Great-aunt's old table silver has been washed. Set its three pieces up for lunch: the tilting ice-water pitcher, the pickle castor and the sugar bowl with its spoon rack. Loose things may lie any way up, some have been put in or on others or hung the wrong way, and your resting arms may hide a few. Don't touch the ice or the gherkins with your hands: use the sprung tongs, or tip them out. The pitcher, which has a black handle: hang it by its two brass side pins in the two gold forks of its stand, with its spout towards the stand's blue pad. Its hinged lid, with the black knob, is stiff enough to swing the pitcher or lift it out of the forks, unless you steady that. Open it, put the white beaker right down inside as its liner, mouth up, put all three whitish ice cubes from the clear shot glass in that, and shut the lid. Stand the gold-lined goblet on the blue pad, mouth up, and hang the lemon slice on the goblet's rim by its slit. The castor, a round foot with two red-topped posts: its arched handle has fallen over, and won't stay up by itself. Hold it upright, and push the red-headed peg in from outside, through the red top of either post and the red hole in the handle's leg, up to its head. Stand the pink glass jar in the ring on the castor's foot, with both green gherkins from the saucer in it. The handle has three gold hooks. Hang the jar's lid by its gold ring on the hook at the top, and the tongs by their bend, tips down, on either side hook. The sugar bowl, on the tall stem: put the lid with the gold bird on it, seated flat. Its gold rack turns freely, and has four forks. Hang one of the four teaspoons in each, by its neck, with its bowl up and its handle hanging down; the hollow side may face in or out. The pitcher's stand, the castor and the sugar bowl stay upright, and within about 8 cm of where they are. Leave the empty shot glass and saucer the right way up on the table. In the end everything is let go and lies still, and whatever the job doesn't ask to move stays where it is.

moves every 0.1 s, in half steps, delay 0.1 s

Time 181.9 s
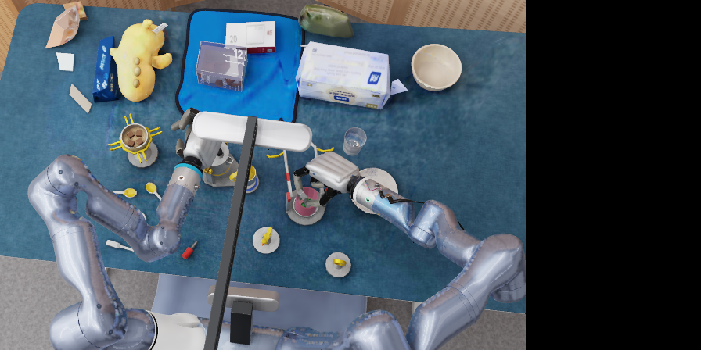C571 R519849360437563455441500581024e595767300 L455830390475594524566499575030e410763343

hold
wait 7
R500480500
R500462500
R500446502
R502444502
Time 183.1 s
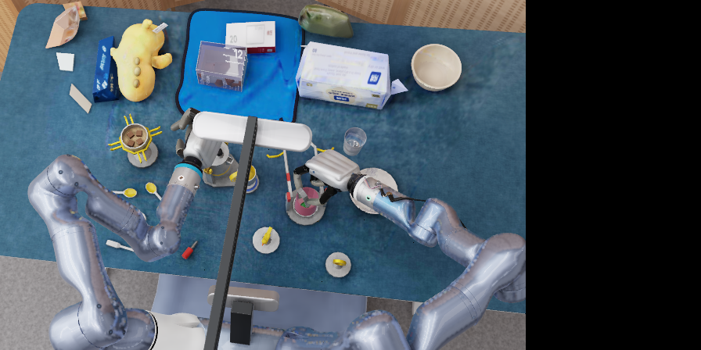C571 R519844360438563454441501581024e596764299 L455830390475594524566499575030e410763343

R511446495504500498500
R520452485507500495500
R539464471515498488500
R551472459520496483500
R546480462516498486500
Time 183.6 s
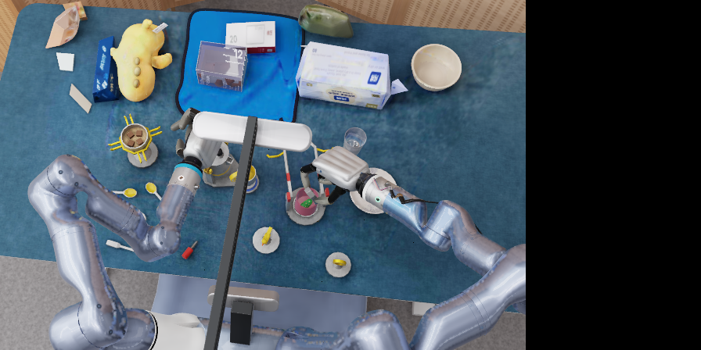C571 R524832356442571459440497580024e600754292 L455830390475594524566499575030e410763343

R546498466518496482500
R552512463521494475500
R556530463519496471500
R550540467518496469500
R545550472516496470500
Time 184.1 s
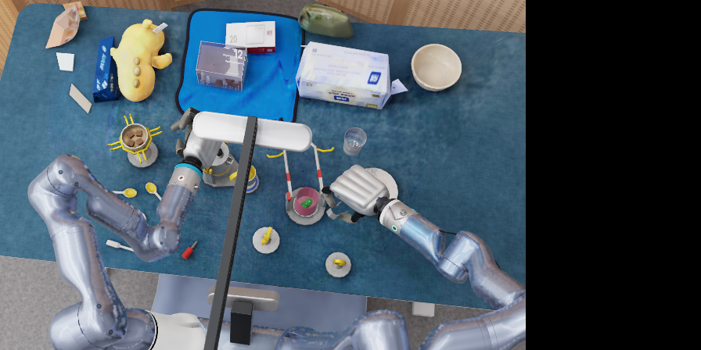C571 R537835347462588471435497576024e604753276 L455830390475594524566499575030e410763343

R539554475514496470500
R524534485508498483500
R523532487510498483500
R534544486517496474500
R538554479519498471500
